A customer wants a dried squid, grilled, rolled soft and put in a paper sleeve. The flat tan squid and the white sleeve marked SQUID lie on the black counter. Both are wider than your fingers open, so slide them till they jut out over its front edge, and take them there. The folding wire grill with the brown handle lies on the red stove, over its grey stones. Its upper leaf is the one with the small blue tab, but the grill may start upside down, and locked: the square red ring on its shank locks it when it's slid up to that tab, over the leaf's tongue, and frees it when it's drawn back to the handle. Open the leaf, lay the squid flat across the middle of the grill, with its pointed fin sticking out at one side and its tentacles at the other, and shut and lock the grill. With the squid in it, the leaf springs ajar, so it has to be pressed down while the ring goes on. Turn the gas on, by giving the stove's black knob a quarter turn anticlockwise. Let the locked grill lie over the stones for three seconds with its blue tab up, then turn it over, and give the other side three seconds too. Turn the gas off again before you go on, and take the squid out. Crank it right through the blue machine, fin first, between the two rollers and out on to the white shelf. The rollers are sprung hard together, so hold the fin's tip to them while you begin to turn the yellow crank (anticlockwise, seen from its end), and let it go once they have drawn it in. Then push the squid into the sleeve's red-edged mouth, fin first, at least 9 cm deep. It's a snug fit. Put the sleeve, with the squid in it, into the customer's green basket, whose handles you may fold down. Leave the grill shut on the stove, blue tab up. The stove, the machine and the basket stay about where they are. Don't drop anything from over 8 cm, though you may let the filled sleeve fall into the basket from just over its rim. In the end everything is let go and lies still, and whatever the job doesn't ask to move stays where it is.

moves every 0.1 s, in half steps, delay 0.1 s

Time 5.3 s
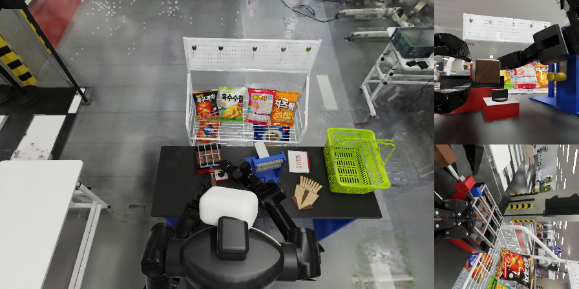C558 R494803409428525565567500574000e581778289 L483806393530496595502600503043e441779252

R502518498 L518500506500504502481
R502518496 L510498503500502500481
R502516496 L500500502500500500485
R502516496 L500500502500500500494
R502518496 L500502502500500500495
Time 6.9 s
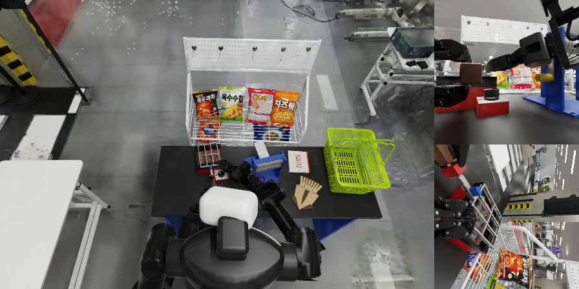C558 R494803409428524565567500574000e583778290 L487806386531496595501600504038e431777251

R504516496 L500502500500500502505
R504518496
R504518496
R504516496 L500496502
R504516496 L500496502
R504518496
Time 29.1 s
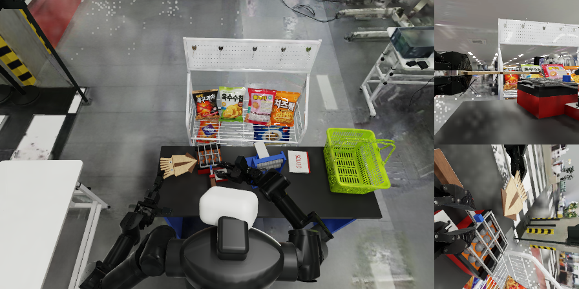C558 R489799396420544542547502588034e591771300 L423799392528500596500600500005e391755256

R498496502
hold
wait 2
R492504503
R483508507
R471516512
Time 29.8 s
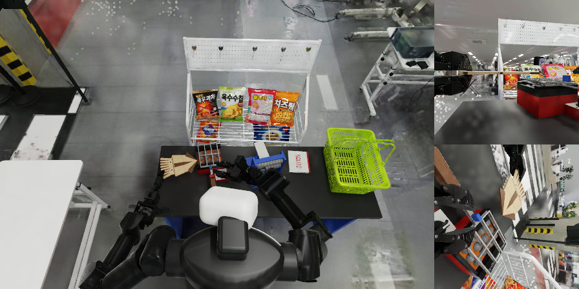C558 R488799397421543543548501588034e589772301 L423799392528500596500600500005e391755256

R465518515
R471516512
R481510508
R492506503500500500481
R496502500500500500481
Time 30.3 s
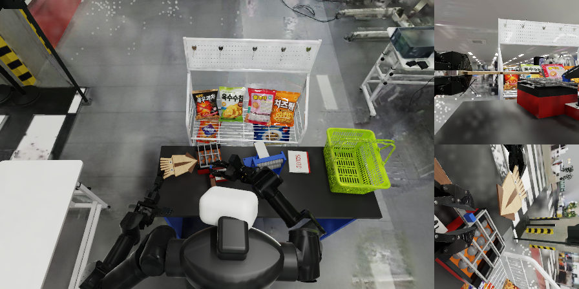C558 R482802400420543543548502588031e585772304 L423799392528500596500600500005e391755256

R498502498500500500484
R498502498500500500493
R498504498
R498504498
R498502496
R498496498494498499506
R498488498490498499500
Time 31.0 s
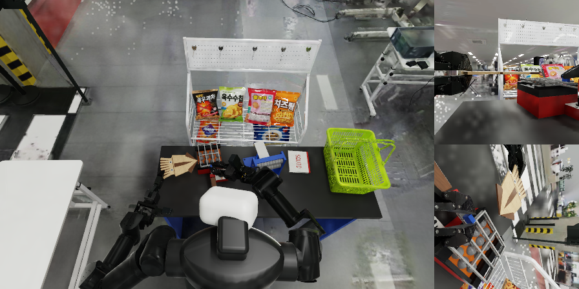C558 R482802400420544542548503588019e583771307 L423799392528500596500600500005e391755256

R497468506478500496500
R497450512468500495500
R494428524462500495500
R495424532458500494500
R495426540460500495500
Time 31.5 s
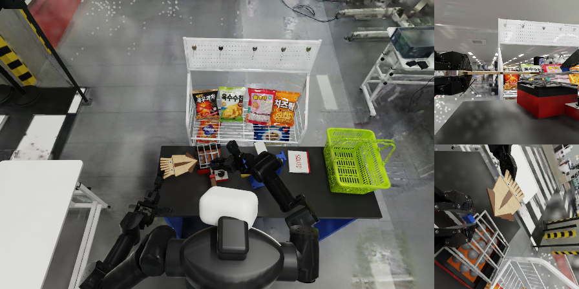C558 R481792402423559524548528583020e576762322 L423799392528500596500600500005e391755256

R496432544462502495500
R497446538468502495500e469400584
R495456534474500498500e482402567
R502478524482500496500
R503488516490500495500
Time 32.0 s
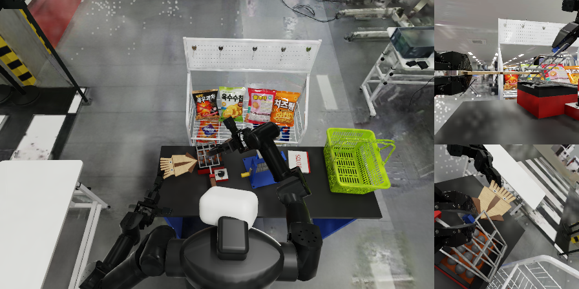C558 R480780410425566508550548572019e567743341 L423799392528500596500600500005e391755256

R500496504
hold
hold
hold
L512502505
L523506510
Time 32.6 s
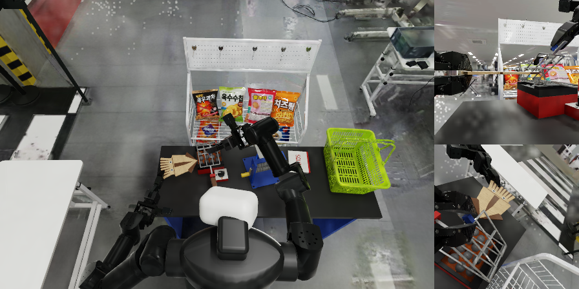C558 R480779410426567506550549572019e566739343 L423800392528500596499600500005e392756257

L550508522
L571510532
Re518484506 L585508536502502498495
Re522482506 L587508538
R509502507 L579506537502504498495
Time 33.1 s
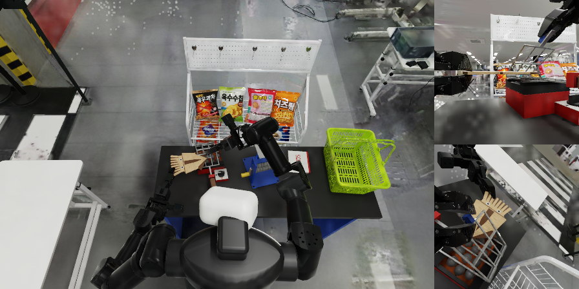C558 R479779410425566505549550572019e567737344 L440803400528500596499600500005e399764262

R506502505 L573504535
L565504534
Re518486504 L567504532500504498495
Re522482504 L558502529
R508502505 L546500528502502500495
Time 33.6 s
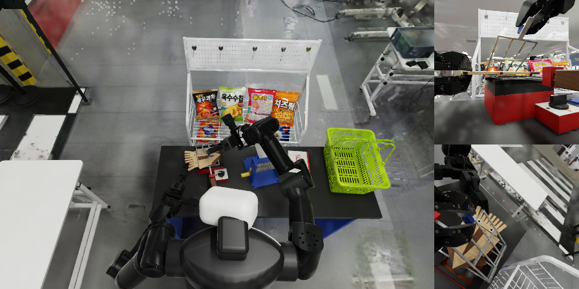C558 R479779410425566505549550572019e569735344 L456805408531500595499600501005e407772269

R506500505 L532504523
R504500502 L518506522
R504504498504502500500 L508506519
R505508494508502503500e537508489 L506504519
R505520484518500506500e563532471 L505502510
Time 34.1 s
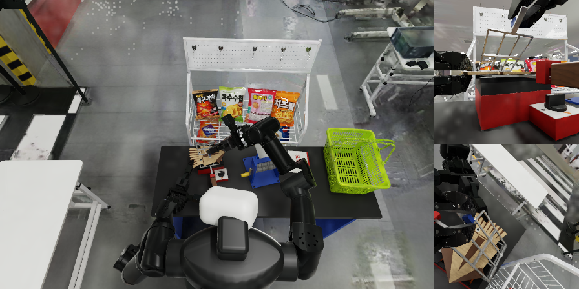C558 R479779410425565508549548573019e574738342 L460807413532499595499600501005e411775274

R512536477528500504500 L504502504
R507552464534500507500 L504500500
R507560462538500507500 L504500500
R507560462538498507500 L504500500
R505560466534498507500 L504500500
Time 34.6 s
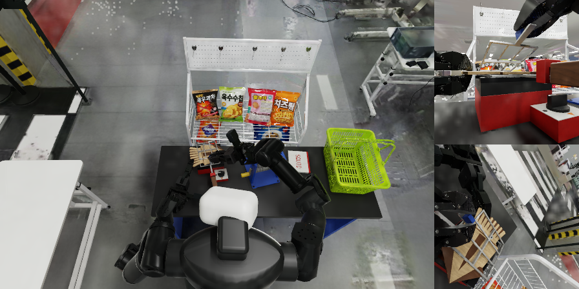C558 R481790405421555529548524584019e589750329 L460807413532499595499600501005e411775275

R504550472526500504500 L504500500
R502542476520500504500
R499528484512498503500
R499520488506498501500
R499512490502498500516 L500500500500502500519
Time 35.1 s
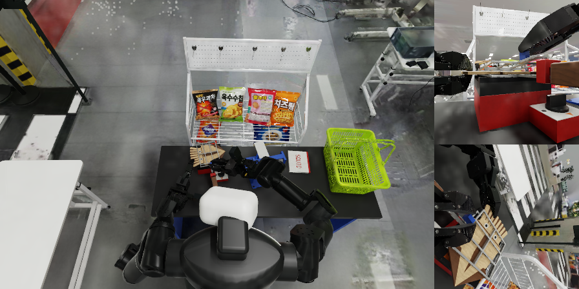C558 R482797402420546538547510588019e595758318 L460807413532499595499600501005e412775275

R499508492500500500516 L500500500500502500519
R500502496500500500513 L498500500500500500516
R502500498500500500506 L498500500500500500508
hold
hold
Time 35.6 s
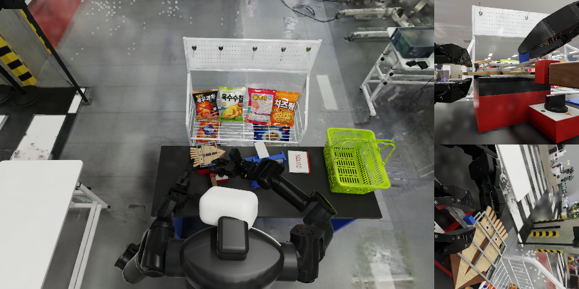C558 R482798401420546537547511588034e595758318 L461807413532499595499600501023e411775275

hold
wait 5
L495502488
L490502477
R510490495 L484502454
R523480490 L477500438
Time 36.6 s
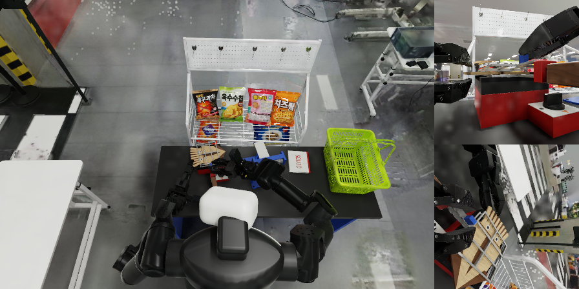C558 R483798400420546537547511588034e597758316 L459806408533499594499600502023e411774270

R543476496506506505467 L508506428500498500519
R556474499509512507467 L540506429500496500519
R544502526519524512475 L573502426500496496514
R525518556530536519492 L583502427500494496506
R511534537521528514500 L574502438500496496500
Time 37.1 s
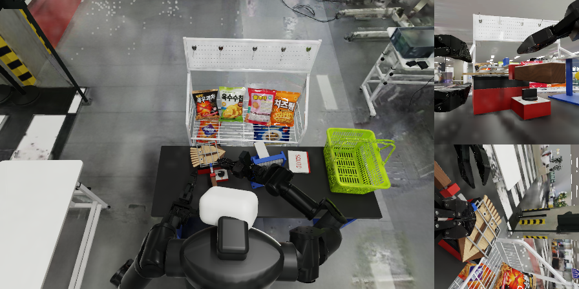C558 R493793407424531558561501579000e602760308 L469806391529497596499600503041e413773258

R504530518509516507500 L560502451500496496500
R501510510506508505500 L537500469
R498506500 L528500478
R498504500 L509500491
L504500496
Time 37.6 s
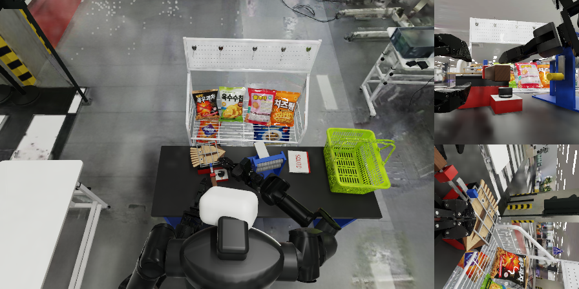C558 R494797410428525565567500574000e599765303 L478807383527497596501600503042e420774251

hold
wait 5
R498508502
R498518504
R500524504 L509500509
R500526502 L517500518
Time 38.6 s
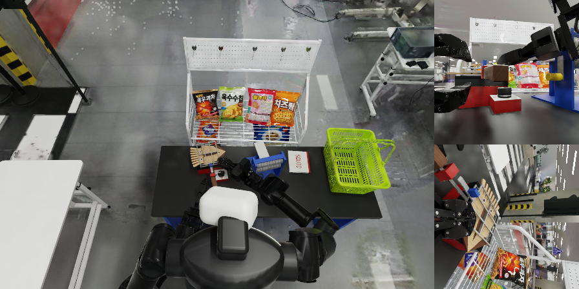C558 R494800410428525565567500574000e597766303 L479807383527497596501600503042e422775252

R500526500 L528498525
R500526498 L538498527
R500524498 L534498523
R502528496 L523498516
R503522494 L507500509500498500482
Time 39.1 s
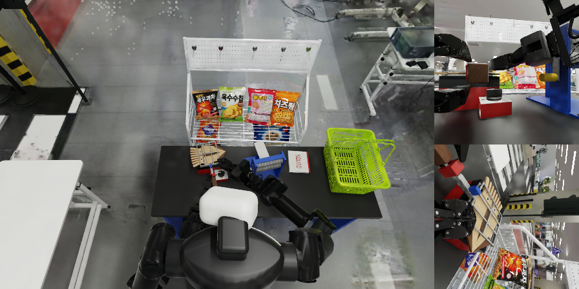C558 R493803411428524565567500574000e596767303 L486806388527497596501600503042e426778255

R503518494 L502500504500498500482
R503518494 L500500502500500500486
R503518494 L500502502500500500494e491500507
R503518494 L500502502500500500495
R503518494 L500502502500502500495
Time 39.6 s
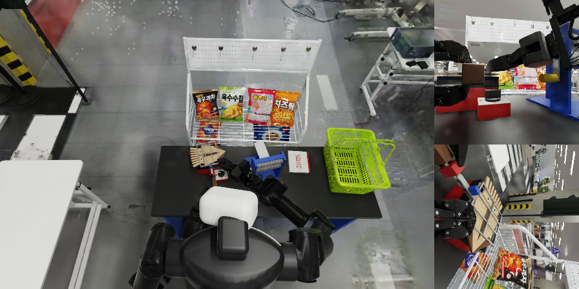C558 R493803411428524565567500574000e595768303 L486806389526496597501600503029e427778257

R503518494 L500502502500502500495
R503518494 L499502510500500502505
R503518494 L496502520
R505518494 L494502528
R505518494 L493502532
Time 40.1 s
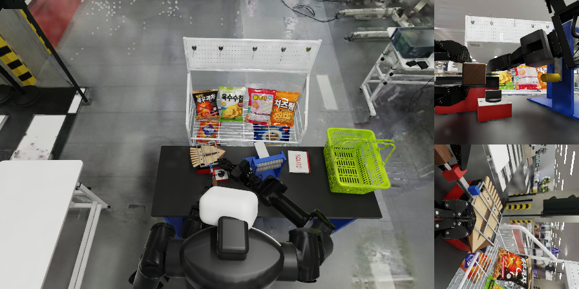C558 R493803411428524565567500574000e595768303 L486806392526496596501600504029e427779259

R503518494 L493502530
R503518494 L494502526
R505518494 L497502514500500500514
R505518494 L499502506500500500514e491500511
R503518494 L498500504500500500511e491500507
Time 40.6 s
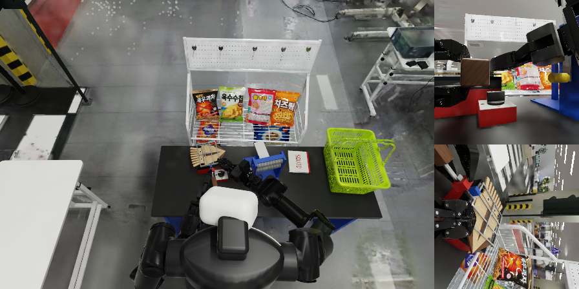C558 R493803411428524565567500574000e595768303 L485807396526497597501600503038e427780262

R503518494 L500498502500502500505
R505518494
R505518494
R503518494
R503518494
R505518494
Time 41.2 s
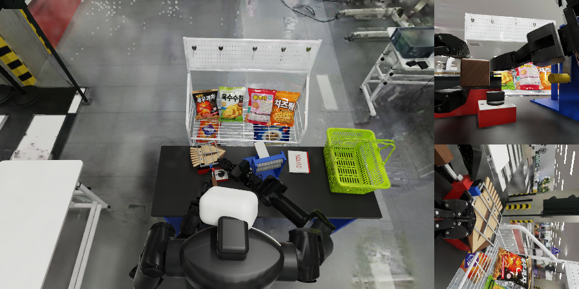C558 R493803411428524565567500574000e595768303 L485806396527497596501600503042e425779262

R505518494
R503518494
R503518494
R505518494
R505518494
R503518494
R503518494
R505518494 L491500493
R505518494 L479500486
R503518494 L460502470
R503518494 L450502457500498500500
R503504494 L468506451496470502500
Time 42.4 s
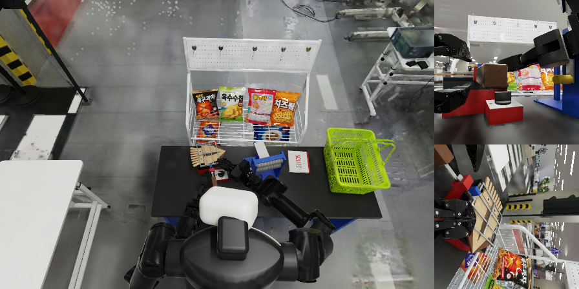C558 R493803411428524565567500574000e596767304 L478806391526496596501600504042e427778258

R503490494 L494508449494444501500
R505476490499498486524 L531504448495448494500
R507464493502496476524 L522510460494454495500e613510496
R508478481508488451521 L512506475496468498500e561510517
R511506469510482427509 L523498488500486498500
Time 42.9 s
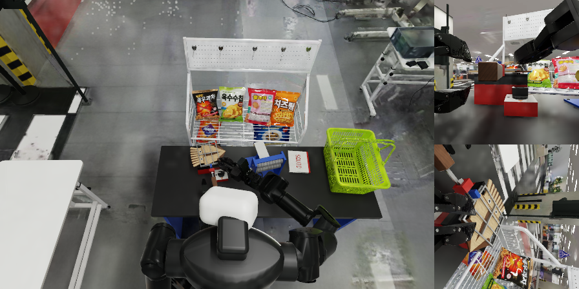C558 R495801408433539563563486577021e598761310 L477807381483500598500600500042e446779251

R509512463507472416500 L508498495500492500500
R507510460503466416500 L506500497
R507506466501462422500e452420610 Le471510528
R505510464496460425500 Le465512535
R508510473493464439500 L512494503
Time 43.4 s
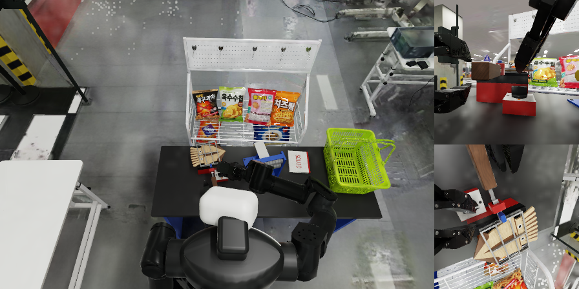C558 R498807397461581545513456589023e594744330 L477808381479501598500600499042e448781255

R510508483492468453500 L508496501
R516508495495480467500 Le482504519
R510504499498488480500 Le476506524
R506502501499494490500 L506494503
L506496501
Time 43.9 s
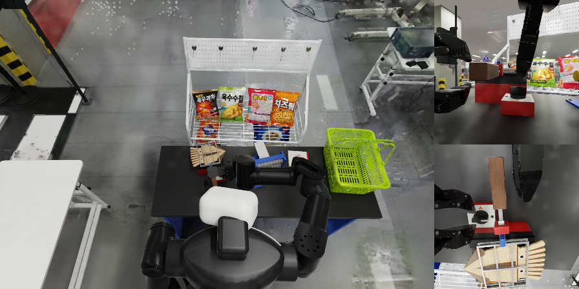C558 R500809394477591535486461591023e585729343 L478807381479501598500600499042e444782259

hold
hold
hold
R498512504
R495524510
R493540513
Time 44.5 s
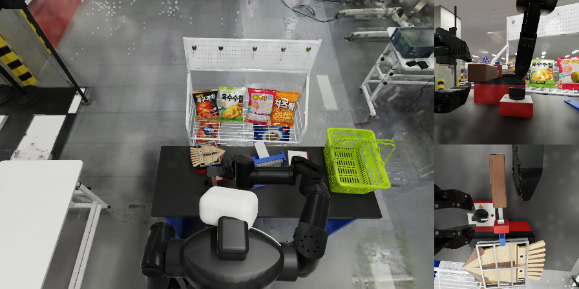C558 R499811395477591535486461591023e583729343 L478807381479500598500600500042e444782260

R491548515
R493540509
R497530506
R498514504500502502487
R500508500500502500487
